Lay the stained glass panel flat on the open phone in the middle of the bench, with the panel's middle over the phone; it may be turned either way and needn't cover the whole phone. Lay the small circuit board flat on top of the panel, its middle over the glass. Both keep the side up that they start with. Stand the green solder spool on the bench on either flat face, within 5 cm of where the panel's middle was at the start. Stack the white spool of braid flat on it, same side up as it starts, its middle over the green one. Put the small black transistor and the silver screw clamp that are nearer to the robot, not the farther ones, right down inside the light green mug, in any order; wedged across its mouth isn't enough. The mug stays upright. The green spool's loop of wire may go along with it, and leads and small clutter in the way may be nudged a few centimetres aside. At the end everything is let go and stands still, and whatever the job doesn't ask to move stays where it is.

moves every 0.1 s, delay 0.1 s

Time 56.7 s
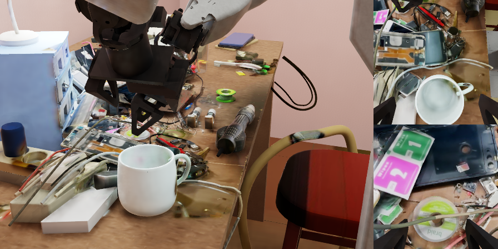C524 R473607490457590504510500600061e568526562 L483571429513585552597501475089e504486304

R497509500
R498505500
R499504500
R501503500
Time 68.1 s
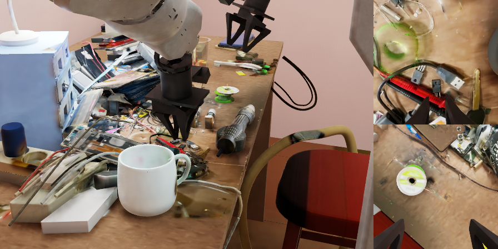C524 R530583561461590481457500590069e643478584 L495606475506599514590500457017e481514366

L502509503e508515499
L502512504e510520499
L504515501
L506513498
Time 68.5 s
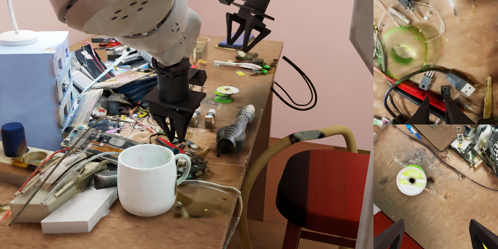C524 R530583561461590481457500590069e643478584 L494608476505599515590502457017e483519366

L504507500
L504508499e508513498
L504507498e508513497
L505508497
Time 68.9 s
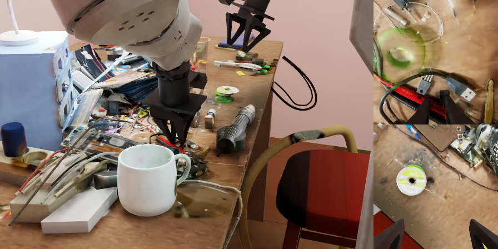C524 R530583561461590481457500590069e643478584 L494609477505599515590502457017e484521366

L505507496499500498482
L505507496499500498482
L507507494498500498494
L509507494
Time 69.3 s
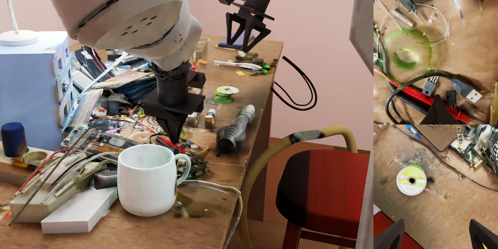C524 R530583561461590481457500590069e643478584 L493609478504599516590504457000e485522366

L508507494e503505498
L508507494e504506497
L508507495
L509507495
L510506497
L511504500e498498505
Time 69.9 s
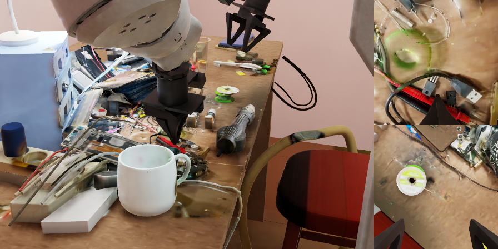C524 R530583561461590481457500590069e643478584 L493609478504599516590504457000e484521367

L511498501500503497500
L511492502502505496500e500499497
L507484500503508496500e500498490
L501480500505509497500
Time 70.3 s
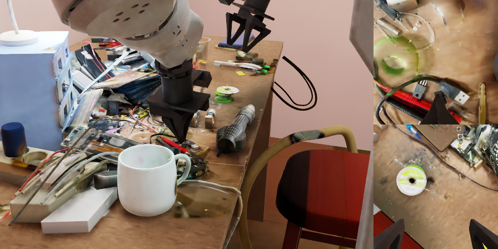C524 R530583561461590481457500590069e643478584 L497608478509598516588500453000e483519367

L500478499505509497500
L495475501506508498500
L497483501504505499500e501498491
L498494500e504506494
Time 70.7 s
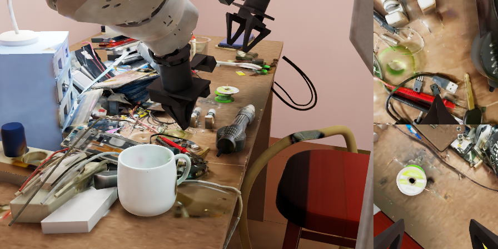C524 R530583561461590481457500590069e643478584 L497600478515597521582500443000e482515364

L501502499
L507506495
L504501499
L502500500
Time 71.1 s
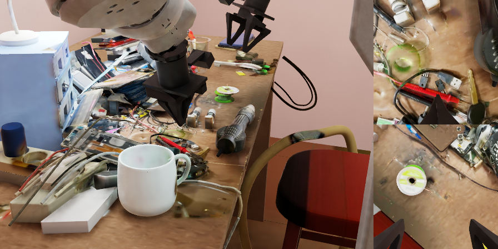C524 R530583561461590481457500590069e643478584 L497599478515597522581501442000e482516362

hold
hold
L500504499498506502524
L500509498495513504524
L499505501497510504518
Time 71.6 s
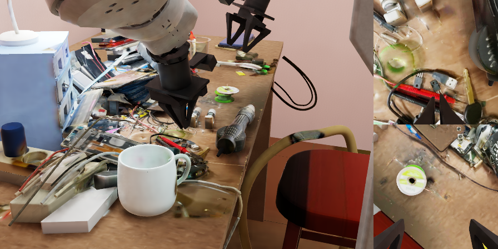C524 R530583561461590481457500590069e643478584 L498602476515597518579499438013e482516363

L496500507499508504500e504510507
L496503504499509504500e506514504
L500510499497509503500
L506515493495510501500
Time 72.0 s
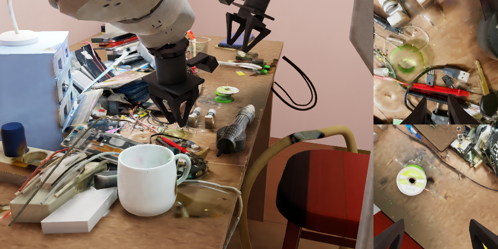C524 R530583561461590481457500590069e643478584 L495601478510599514570503428023e481516367

L500507501497511503500e503508508
L496503504498511504500e505512506
L496503504500506503500
L504506498
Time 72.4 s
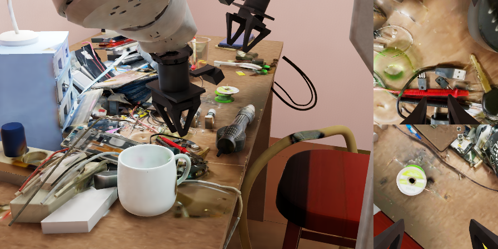C524 R530583561461590481457500590069e643478584 L495604477507599508559502419023e482518370

L503503498e504506498
Le503506499
hold
hold
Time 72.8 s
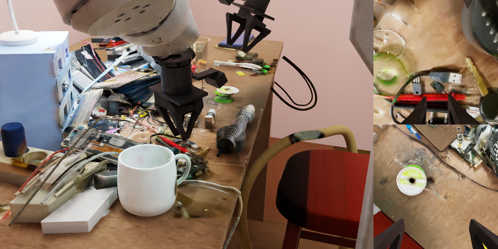C524 R530583561461590481457500590069e643478584 L496606477508599506558500419023e483520370

hold
hold
L500505500
L500510500
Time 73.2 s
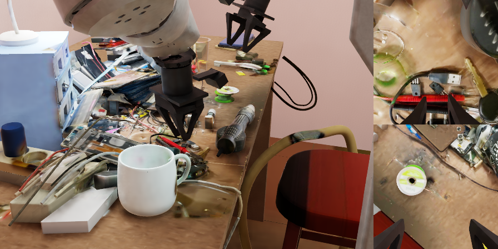C524 R530583561461590481457500590069e643478584 L496606476508599507558500418023e483520370

L500511500e512520498
L501507501e514523496
L506509499
L507512496
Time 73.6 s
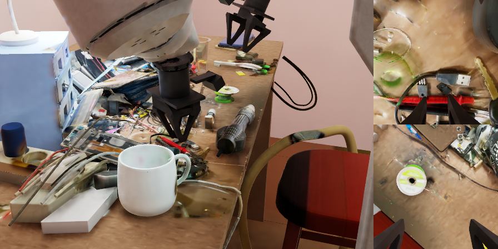C524 R530583561461590481457500590069e643478584 L496608477507599508558502419023e487526369

L501508499e510514498
L499504501e511516498
L502504501501492499500
L508506497500485496500
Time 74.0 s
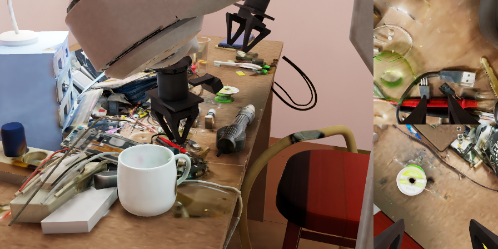C524 R530583561461590481457500590069e643478584 L494609478507599508559503419023e490530368

L505504498501481496500
L504504499501481497500
L504505498501482498500
L505505499501482498500
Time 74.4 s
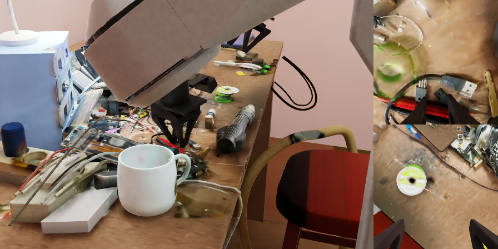C524 R530583561461590481457500590069e643478584 L495610478508599512578501437023e494536365

L506506498502482497496e523523491
L506507497502482497500e565559492
L508508495500489498500
L508508495499493498500e544538498
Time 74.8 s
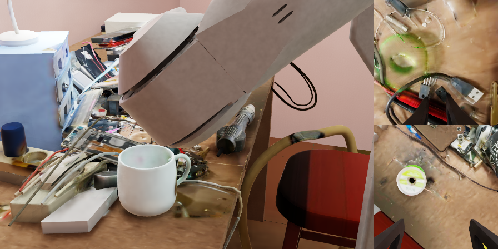C524 R530583561461590481457500590069e643478584 L494610478506598517589502454019e503544362

L510508497499495498500e532526500
L510508497499497498500e518514499
L510506498
L506504498
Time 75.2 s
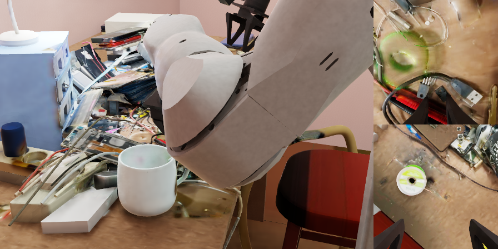C524 R530583561461590481457500590069e643478584 L494610478505598517591503458019e512552362

L506504498
L506504498
L506504498
L505503499
L504503499
L504503499
L504503498
L504503498
L504503498
L504503499
L504503499
L503503499
L504503498
L503503498
L502500499
L501496500
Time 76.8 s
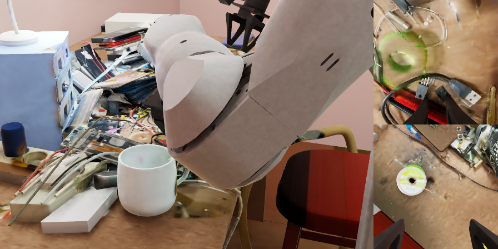C524 R530583561461590481457500590069e643478584 L495610478506598517591502459019e512552362

L502497500500500500506
L501498500501500501506
L502498501
L501498501
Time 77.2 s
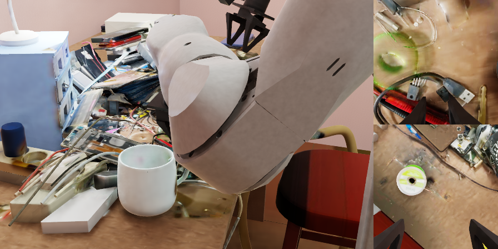C524 R530583561461590481457500590069e643478584 L497610477508598516591500459024e514554362

L498492500506498499500e520513494
L497487500512496496500e531517487
L498489498513490496495e538520484
L501491496511486497495
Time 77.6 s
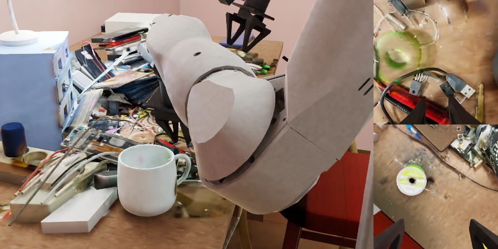C524 R530583561461590481457500590069e643478584 L496608477510596525593500463024e522558360

L501493496508483498500
L501492497508483499500
L501491500508482499500e574531517
L503489501510480498500e587532528
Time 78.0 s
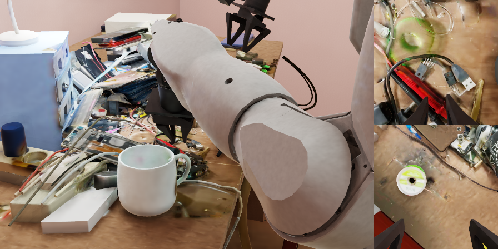C524 R530583561461590481457500590069e643478584 L495606474506593536598501482019e538565357

L503492501508485499500e568523523
L502495500505489499500e547515517
L502497500503494500500e526507510
L500497502
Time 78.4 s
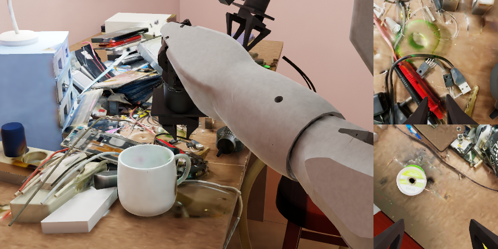C524 R530583561461590481457500590069e643478584 L497605474502590543600499497019e556572362

L494494501
L490492500
L491493501
L491494500
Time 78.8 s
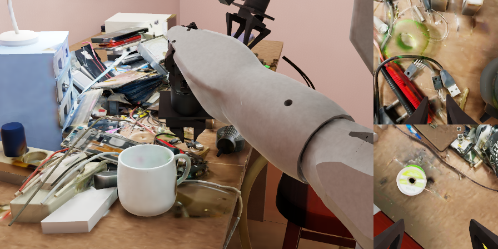C524 R530583561461590481457500590069e643478584 L500606474503590543600498497019e559572363

L491494500
L491495500
L491494500
L491494500
L491494500
L491494500e494499500
L491495500
L493496500
L496497501
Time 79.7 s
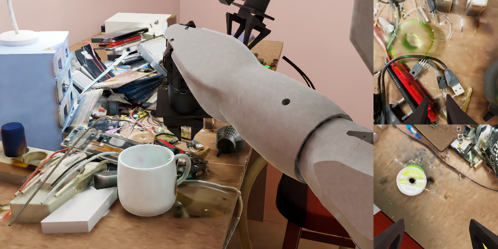C524 R530583561461590481457500590069e643478584 L498605474502590543600499497019e558572362

L496497501
L496497500
L496497500
L496497501
L495497501
L496497500
L496497500
L496497501
L496497501
L496497500
L499494496505500500500
L502492493509500500500
L503492491510499501500e539505501
L508499495506500500500e535505508
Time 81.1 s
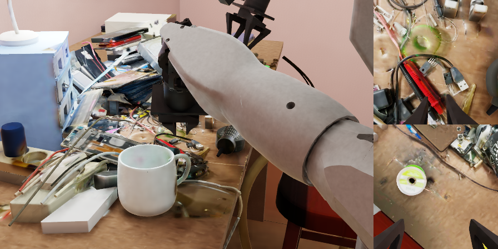C524 R530583561461590481457500590069e643478584 L496601472500586550600501498019e562573361

L511499502505500499500
L509496501506501499500
L500491497507500501500
L498494493506499502500e526501507
